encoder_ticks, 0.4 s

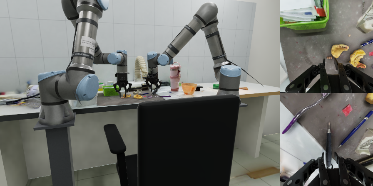R joints -31 -111 -117 -43 70 -87, 454 -180 27, 28 -19 -94, 57 82 0, 42. L joints -123 -110 -117 -43 90 -30, 358 108 24, 0 0 -100, -6 -100 0, 37. Camera -856 351 316, 93 -29 -22, -29 -96 0
1692,783,715,1559,2846,1063,42,647,794,721,1555,3073,1709,37

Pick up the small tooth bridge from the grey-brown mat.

1687,768,710,1579,2846,1059,42,649,778,721,1570,3073,1711,37
